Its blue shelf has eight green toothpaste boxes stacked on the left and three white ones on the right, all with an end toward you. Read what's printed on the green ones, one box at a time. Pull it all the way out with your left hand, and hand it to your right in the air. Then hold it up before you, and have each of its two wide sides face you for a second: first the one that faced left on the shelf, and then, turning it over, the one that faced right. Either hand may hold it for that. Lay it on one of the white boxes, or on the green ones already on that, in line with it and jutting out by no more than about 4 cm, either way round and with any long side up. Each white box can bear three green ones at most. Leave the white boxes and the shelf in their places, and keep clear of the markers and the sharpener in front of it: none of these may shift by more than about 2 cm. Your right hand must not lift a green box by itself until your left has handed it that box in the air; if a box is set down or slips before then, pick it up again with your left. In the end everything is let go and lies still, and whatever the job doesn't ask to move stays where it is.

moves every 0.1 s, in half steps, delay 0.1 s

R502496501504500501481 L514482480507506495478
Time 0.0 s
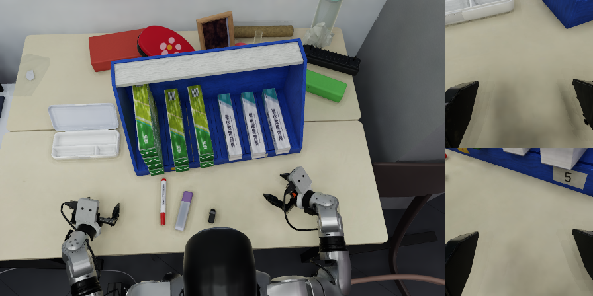C566 R544750334426547548563521575082e572723265 L424750319513552584598504482082e438724240

R503492503506502502481 L526462459513512490478
R503490503506502502490 L523460469513510490488
R505488504506502502500 L525446479515508491500
R505484504509502502500 L532440474512508489500
R505486504509502502500 L533442470509508489500
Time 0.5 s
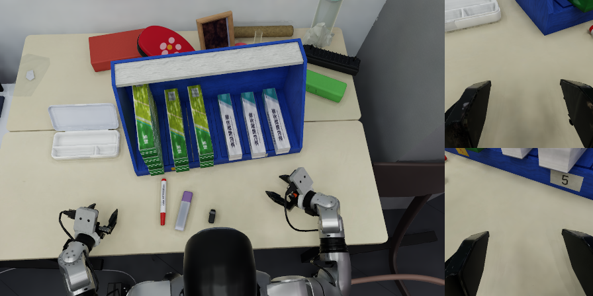C566 R545749334427545551563518575064e572723264 L429743312522546586597499476060e439722233

R505484504509502505500 L537436476508508491500
R503482505509502505500 L542434477506508489500
R503482505509502505500 L539440480505508491500
R505480504509502505500 L541440487502506491500
R505478504509502505500 L546438494500504490500
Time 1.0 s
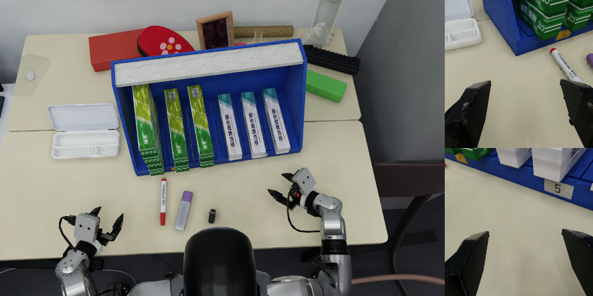C566 R546747335427541554564515575064e573723263 L437729307530540587595494469060e440719229

R503480503507500504500 L539450496499504492500
R503478503509500505500 L543460507498502493500
R505476504509502505500 L549462522497502495500
R505478504507502504500 L539476516495502496500
R505478504507502504500 L539490522493498496500
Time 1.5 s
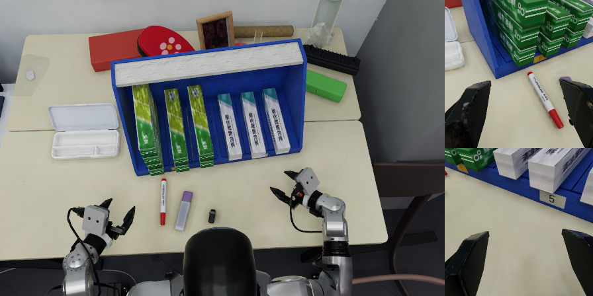C566 R547743336427537557565513575064e573723262 L447718310535538586594491466060e436719234

R507478504509502505500 L543494535491494498500
R507480504507502504500 L541496531491500498500
R505480504507502504500 L544512528488498498500e483490543
R506480502507502504500 L548514539491494498500e486490545
R506480502507500504500 L551506539495496496500
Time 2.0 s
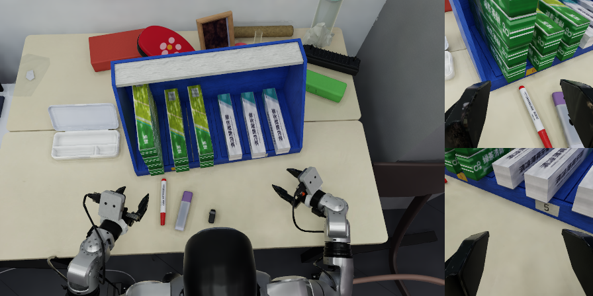C566 R549740336427533560566510575064e573723262 L456716319531539587595492470060e433719247

R506478505510500503500 L553512536497492497500
R507478504510502503500 L556516538497488500500
R507480504507502504500 L556514536500490500500
R506480502507502504500 L562520528500486500500
R505478504509502505500 L568520525502482501500
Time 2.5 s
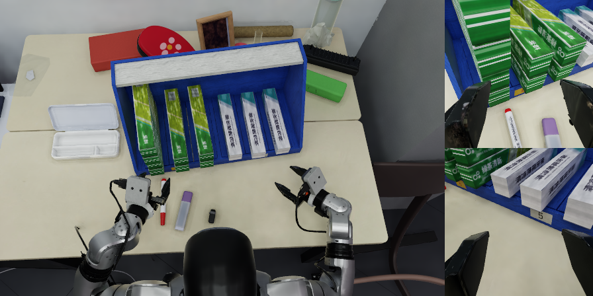C566 R550737337427529562566508574064e573723261 L468716328523537590597493478060e435721260

R505478504509502505500 L568516522503484503500
R505480504509500505500 L567518516506482505500
R506482502509500505500 L568518515511476506500
R506484502507502504500 L564512511512478507500
R505482504507502504500 L556510510514478509500
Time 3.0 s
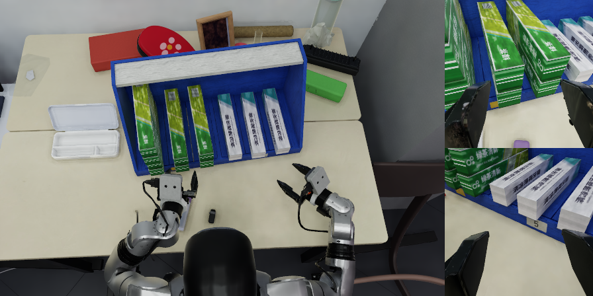C566 R551733338427524564567504574064e573723261 L484718332510531594599494491060e448729271

R503484503507502504500 L551508511515478510500
R502484501507502504500 L549504509516480508500
R502486501506502505500 L539502506515484507500
R502488501505500504500 L535500505513488506500
R502490501505500504500 L529498506513490503500
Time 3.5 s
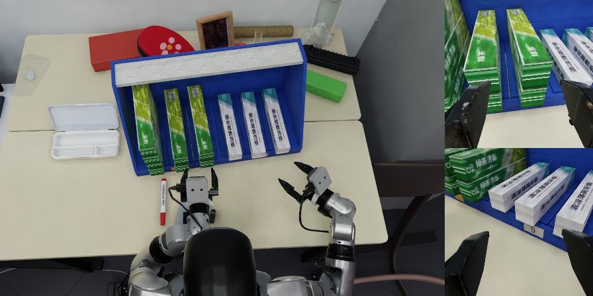C566 R552731338427520566568503574064e573724261 L493720334495523597600498506060e461733273

R504492501 L527496504513490503500e543512491
R502490501506502502500 L525494505513492503500e544512487
R502490501 L523494503512494505500
R502490501 L522494502511494506500
R502492501503500503500 L526496500509494502500
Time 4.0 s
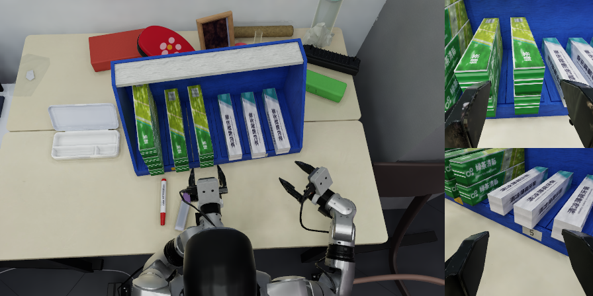C566 R552731338428518567568502573064e572724261 L496721335486516598599500514060e468735272

R502492501 L523494501509496502500
R502492501 L516492500507500501500e522504492
R502494501 L514490499e518504491
R500494500 L511490499
R500496500 L510488498
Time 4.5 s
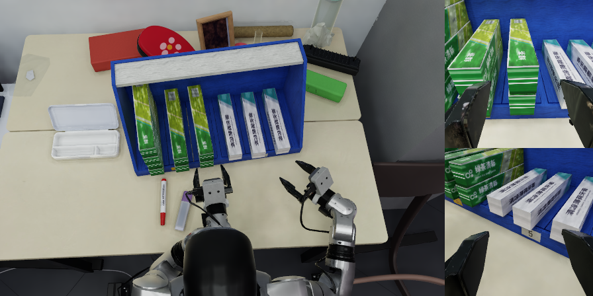C566 R553730339428518567568502573064e572724261 L498721335484514598599500517060e471736271

R500496500 L511490496
L511492496
L507494498
L506498499
L503500500
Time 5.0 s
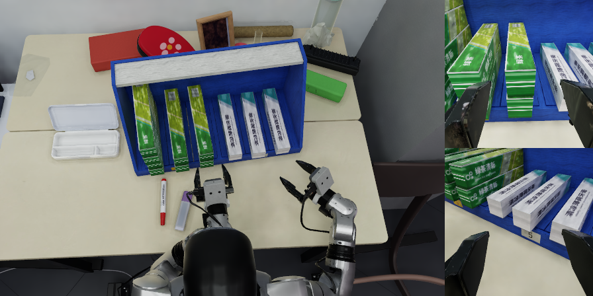C566 R553730339428517567568502573064e572724260 L499720335485512598599500515060e471736271

hold
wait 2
R490500500511502493500 L495516512500498500500
R480500499521504487500 L491532524
R471504497528506479500 L486542535500494500500
R465506495529506477500 L483544543500494500500
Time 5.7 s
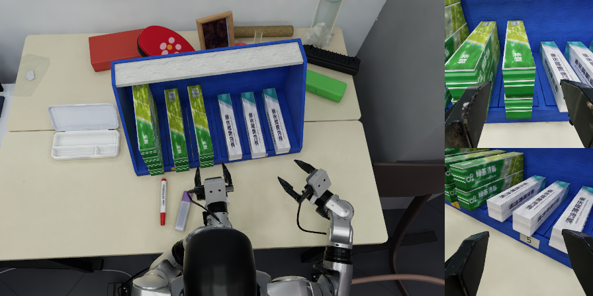C566 R550729338430514570570491571064e571726259 L498724338485512598599500516060e470735272

R461506494531506478500 L481536552500494500500
R460506495529504480500 L477524559
R458506494529502480500 L478516562
R458506491529502480500 L478512562
R458508489529502480500 L480508553
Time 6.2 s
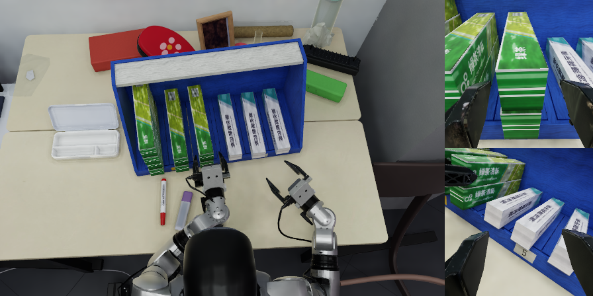C566 R543728338435506575569465563064e566730255 L496730350483512598598500517060e470734275

R459508487530500483500 L483504543
R460508485530498483500 L488502524498498499464
R463510485528496484500 L493500512500498497464
R467512483527494486500 L496498505501498498478
R468512482529492487500 L496496505501498498487
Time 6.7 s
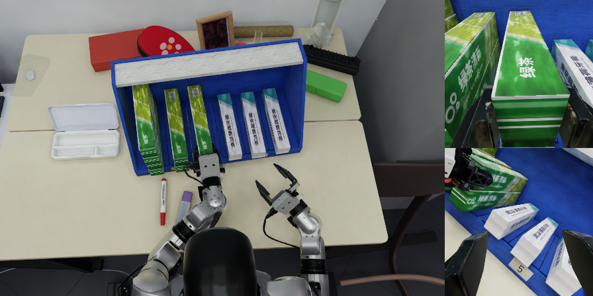C566 R536727335435496576564443552064e561733253 L494731355482512598598500518036e470732278

R472510480527490489500 L498486496500498500489
R472508480528490492500 L499478489500498500489
R477504481526488493500 L509464466506514502490
R478504479524486493500 L517452447512530505490
R484506485515490494500 L519458458510528503490
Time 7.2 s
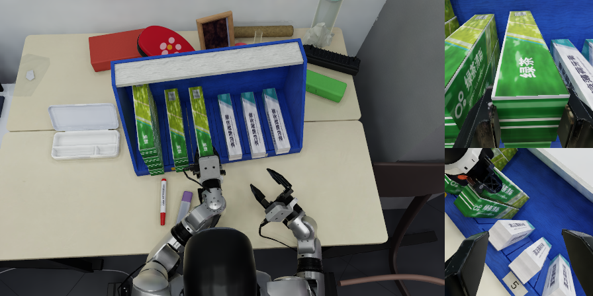C566 R532727332429485569556429542064e560733254 L494728351487511599599504513034e467733277

R487504484514488496500 L526456459510532503490e470506480
R488500483517486496500 L518456456513536506490e458502479
R491496480518484494500 L508448452516540508490
R494496479515482494500 L506442455519542508490
R496492479514480496500 L506446458516544508490
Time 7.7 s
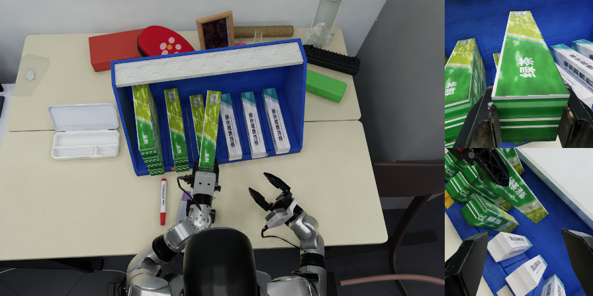C566 R530725328422480559548421537064e562732258 L498720340516504599598510483034e455732271

R499488479513480497500 L496446461516544508490
R498486477508478499500 L488442467516542508490
R499482479507478498500 L484440469516540508490
R501480480504476498500 L480436471518540510490
R502476481501476498500 L474436471520540511490
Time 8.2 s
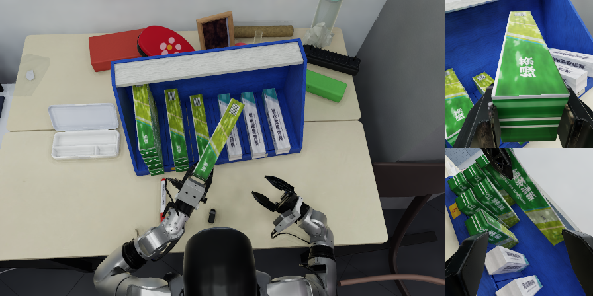C566 R531720324413479544539415536064e567728263 L495713332548501588585524453034e439723266

R502474481498476499500 L472434472521538512490
R501472483498476499500 L470430473523536513490
R501470483496476499500 L466432472523536516490
R503468484494476498500 L462434471523534516490
R501466486491476498500 L463436467524534517490
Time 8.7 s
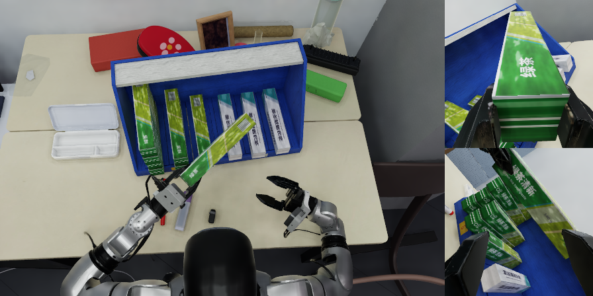C566 R532713321405483527528413542064e574720267 L489705324572502569563540433034e428710258

R499462486491476498500 L462436464526532519490
R496464486487476497500 L463442457528532520490
R495464488485476496500 L463446454529530521490
R489464488485476496500e507474514 L465448451529530521490
R486466489487476494500e504480511 L467452452529528521490
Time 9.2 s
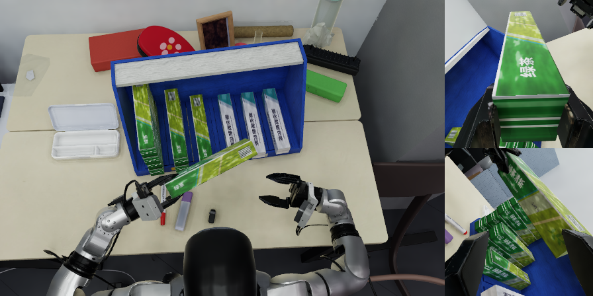C566 R530704318401489508514415551064e579710271 L482698314587508548536558427034e426703251

R492478494490486497500 L476462470523518513490
R491480495493488496500 L477468474521514512490
R487484494491488495500 L477474474520514511490
R484482495492486494500 L477476474518514510490
R490492497493490496500 L481476485515508504490
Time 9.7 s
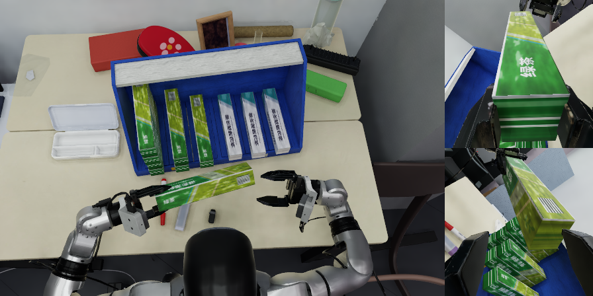C566 R526698315400493496504418557064e579707273 L478696306593514535515571431034e425702248

R488496498494492498500 L483478489512506505490
R488496498494494498500 L485480490510506503490
R487496497495494496500 L486480491510506503490
R487496497494494495500 L486480491510506503490
R487496497495494496500 L486480491512506505490
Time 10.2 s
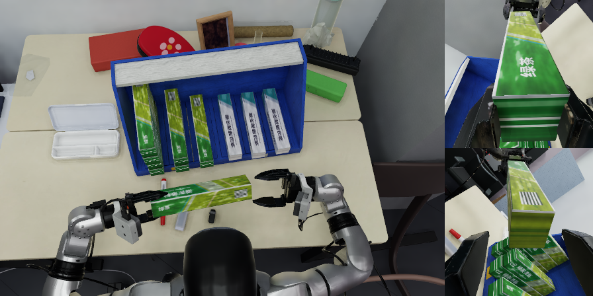C566 R523697314401495489498419559064e579706275 L476695302594518529506575434034e425702248

R487496497495492496500 L486480491513506503490
R492498501497496497500 L490480497510504500490
R497500503 L492480501507500498490
R500502503 L492482504504498495490
R500502503 L495484503504498495490
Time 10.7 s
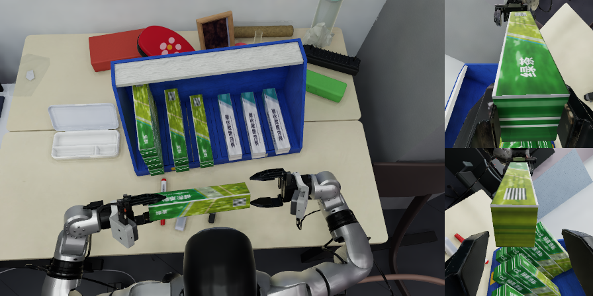C566 R521696313401497486494420560064e579705276 L476695300595521525500577437034e425702249

R502502504 L495484503504496495490
R501502506 L495484503502496494490
R501502506 L493484505503496497490
R502502504 L496490505
L497496503
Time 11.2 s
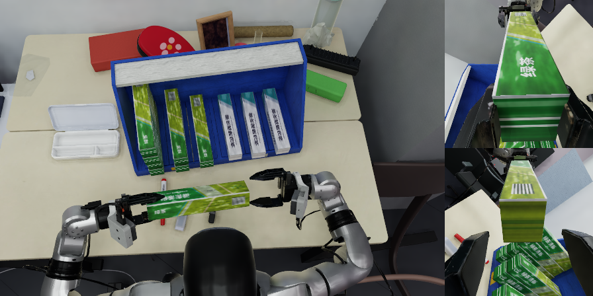C566 R521697314401497486494420560064e579705276 L475693301595519527502578438034e425702249

hold
hold
hold
R479496494 L520502504
R460492488497500500500 L539504506
R455494486 L542510506
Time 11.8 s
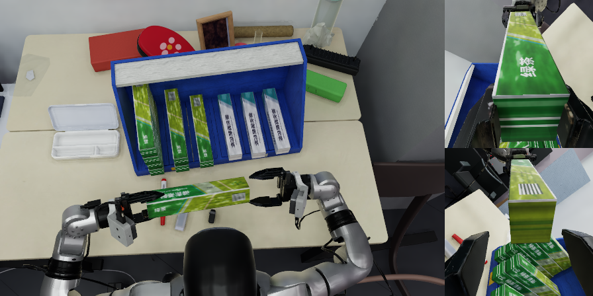C566 R519696313401495487496421561064e579705276 L477692302594517528504579439034e425701249

R465494489 L533512504
R479496494501500498461 L519510502
R488498495501500498461 L510508500
R494500498501500498476 L504506501
R495502496501498498489 L503504503
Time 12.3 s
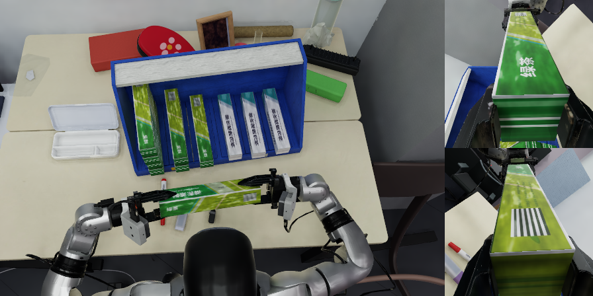C566 R515695313401495488496422562035e579704276 L481693302594519527503578438034e425700251

R497500495501498498491 L504504501500500500526
R497500495501498498491 L503502500500500500526
R504500495501498498491 L482502493499502502516
R512496502 L459502490
R503484503502512510490 L438500488500492500500
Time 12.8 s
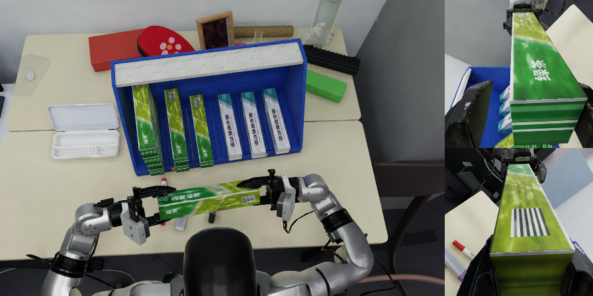C566 R514696312401498486493421561034e579704275 L479693302595518527503578437058e425701249

R495476503499524517490 L432500488503484500500
R492476501501520514490 L454500490502488501500
R486474499504520517490 L461502491503480503500
R484472500506524521490 L462510492500474503500
R487480497506520515490 L468512495500476503500
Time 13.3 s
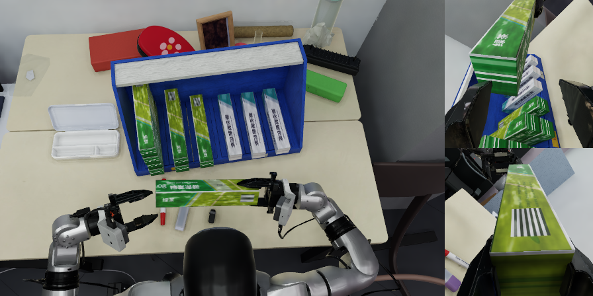C566 R513693312401487502512423562034e581704272 L468694300590517541514578438058e427705242

R485478496509520518490 L478510498502476504500
R484478495508520522490 L483514499500474503500
R487484494506514518490 L488512498497480503500
R489484494509514520490 L496506499499492504500
R489488494511516524490 L500504500
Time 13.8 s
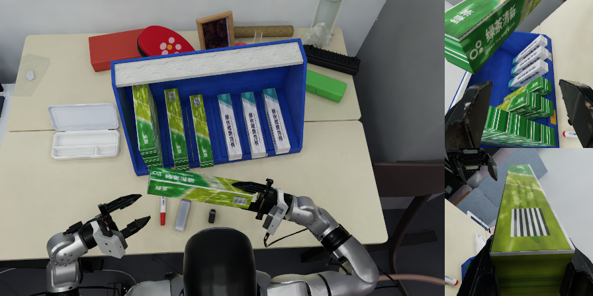C566 R510690311404474514529423556034e580708268 L464695300583517554521579442058e429707236

R492490494509512520490 L500506500
R494494495512512523490 L500506500
R495496496514512527490 L498506499
R499502494516512534490 L500506497
R505510497517510532490 L500506497
